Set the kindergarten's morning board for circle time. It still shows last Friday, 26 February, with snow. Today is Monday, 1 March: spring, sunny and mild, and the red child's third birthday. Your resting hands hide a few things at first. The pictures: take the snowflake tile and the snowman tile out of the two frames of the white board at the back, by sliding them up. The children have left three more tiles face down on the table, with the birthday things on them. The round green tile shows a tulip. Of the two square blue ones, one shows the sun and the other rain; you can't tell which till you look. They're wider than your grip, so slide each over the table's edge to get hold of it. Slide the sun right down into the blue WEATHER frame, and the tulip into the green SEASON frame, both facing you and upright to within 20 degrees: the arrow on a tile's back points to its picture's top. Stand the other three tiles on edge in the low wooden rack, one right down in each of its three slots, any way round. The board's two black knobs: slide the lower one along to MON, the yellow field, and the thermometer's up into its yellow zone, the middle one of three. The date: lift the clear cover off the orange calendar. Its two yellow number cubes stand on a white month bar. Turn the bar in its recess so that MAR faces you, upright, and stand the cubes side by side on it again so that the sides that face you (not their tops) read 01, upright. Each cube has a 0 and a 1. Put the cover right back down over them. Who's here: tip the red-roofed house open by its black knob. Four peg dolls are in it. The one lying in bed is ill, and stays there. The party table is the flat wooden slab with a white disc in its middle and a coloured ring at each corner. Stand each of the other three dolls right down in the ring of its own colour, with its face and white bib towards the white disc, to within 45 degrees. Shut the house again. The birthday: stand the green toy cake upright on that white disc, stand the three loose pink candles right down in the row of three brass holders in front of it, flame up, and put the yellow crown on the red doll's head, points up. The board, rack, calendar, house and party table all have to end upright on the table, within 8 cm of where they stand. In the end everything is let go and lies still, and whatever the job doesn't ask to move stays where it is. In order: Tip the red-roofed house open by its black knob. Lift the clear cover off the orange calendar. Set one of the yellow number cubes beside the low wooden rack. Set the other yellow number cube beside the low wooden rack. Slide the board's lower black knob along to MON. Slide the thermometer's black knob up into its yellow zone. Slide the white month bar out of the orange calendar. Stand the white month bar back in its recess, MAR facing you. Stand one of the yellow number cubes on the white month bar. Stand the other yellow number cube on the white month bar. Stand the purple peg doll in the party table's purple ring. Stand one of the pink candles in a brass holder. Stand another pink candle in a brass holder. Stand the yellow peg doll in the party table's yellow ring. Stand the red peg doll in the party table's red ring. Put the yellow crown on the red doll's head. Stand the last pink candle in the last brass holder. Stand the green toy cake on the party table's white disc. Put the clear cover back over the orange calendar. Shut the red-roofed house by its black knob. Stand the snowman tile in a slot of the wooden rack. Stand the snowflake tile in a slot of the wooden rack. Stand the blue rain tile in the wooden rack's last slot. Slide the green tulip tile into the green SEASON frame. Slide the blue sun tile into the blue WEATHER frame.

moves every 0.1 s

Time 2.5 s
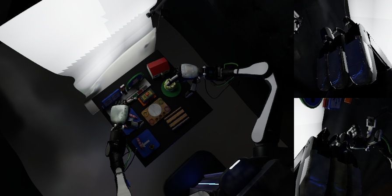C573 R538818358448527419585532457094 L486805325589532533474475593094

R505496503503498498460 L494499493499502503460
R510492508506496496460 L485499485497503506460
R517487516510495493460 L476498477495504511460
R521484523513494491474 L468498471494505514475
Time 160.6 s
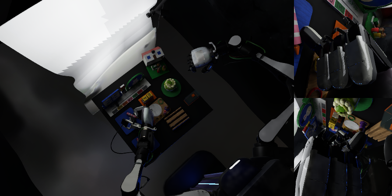C573 R566806379497579438600499495025 L481841326464592516539500592011

L503481502502499496492
L508481503503498489493
L510483503504497485493
L510485503503497484493
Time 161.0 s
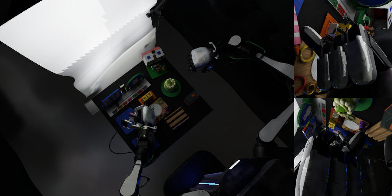C573 R566806379497579438600499495025 L485837326482597516535492593010

L510486503503497484493
L509486504503497484493
L509486503503497483494
L506486503502497484494
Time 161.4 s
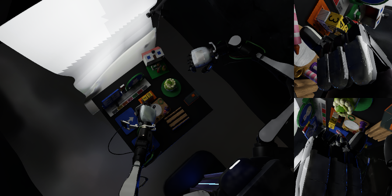C573 R566806379497579438600499495025 L491834326508598516527482595010

L504487503502497485494
L504488503502497485494
L505489502501497484494
L504489503500497484494
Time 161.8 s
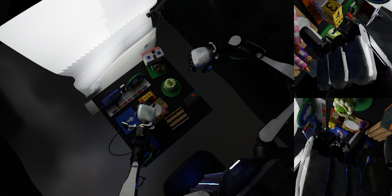C573 R566806379497579438600499495025 L496832326534593515517478596010

L504489503500497484494
L505491502499497485494
L505493501498497485494
L508494502498497484494
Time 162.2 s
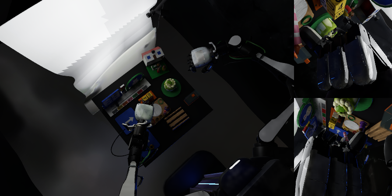C573 R566806379497579438600499495025 L501829325557581513507480598010

L511495503497498484494
L512496502496498484494
L510496501496498484494
L511498499495498484494
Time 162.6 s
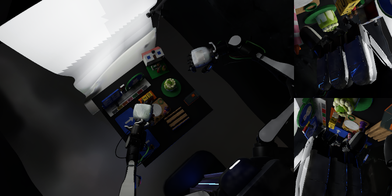C573 R566806379497579438600499495025 L506828324576565510498487599010

L510500497495498485494
L506500499497500492494
L505500499497500494494
L508498499497499491494
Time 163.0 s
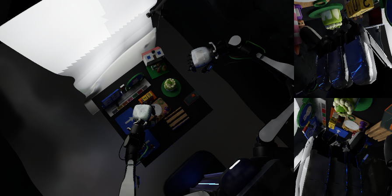C573 R566806379497579438600499495025 L509828323585552507494495600010

L508499499497499491494
L504499500499500495494
L503501500499500497494
L505502500499500495494
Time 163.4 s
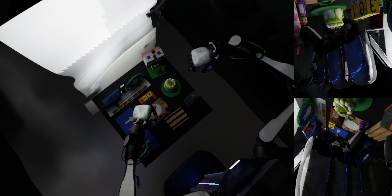C573 R566806379497579438600499495025 L511828322589545507492500600010

L506503500499500495494
L504504501
L502503502
L501501502
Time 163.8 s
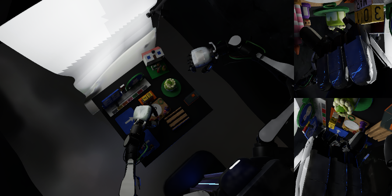C573 R566806379497579438600499495025 L512830322591542507492502600010

L501499502
L501498502
L501498502
L500499501
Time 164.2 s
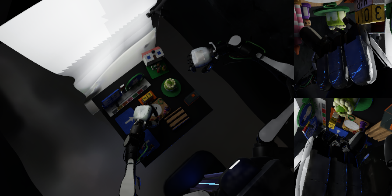C573 R566806379497579438600499495025 L512830322591542507492502600010

hold
hold
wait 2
L500499501500503500494
L499498502500505499494
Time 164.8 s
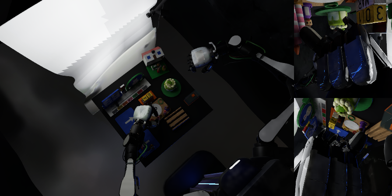C573 R566806379497579438600499495025 L512830322591541504495502600010

L497499504501508500494
L496500504501510500494
L496504503501508501494
L497507501500504501494
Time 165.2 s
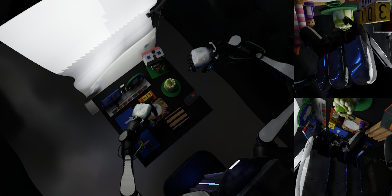C573 R566806379497579438600499495025 L511831322591541495505501600010

L500506500
L501506501
L501507500
L501508500
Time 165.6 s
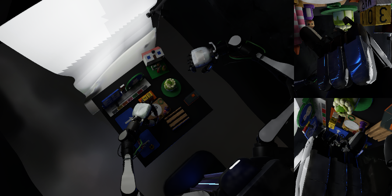C573 R566806379497579438600499495025 L511831323592539494506501600010

L500508499
L500500500500500500494
L500500500
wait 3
L498498499
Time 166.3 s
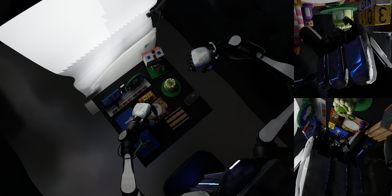C573 R566806379497579438600499495025 L511831323592539495506500600010

L497494499
L498494500
L498496500
L499497500
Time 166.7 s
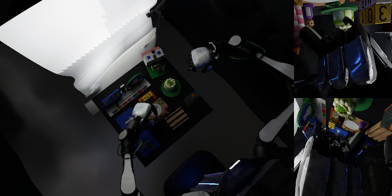C573 R566806379497579438600499495025 L511831323591540494506501600010

hold
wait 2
L500501498
L500503497500499501494
L502505497
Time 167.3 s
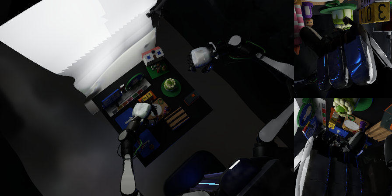C573 R566806379497579438600499495025 L511831323591540495506500600010

L504506498500500500494
L503508499
L502509500
L501508499
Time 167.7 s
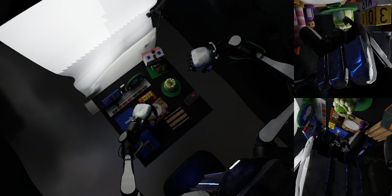C573 R566806379497579438600499495025 L511832322592540495505500600009

L501509499
L500508500
L500506500
L500503500
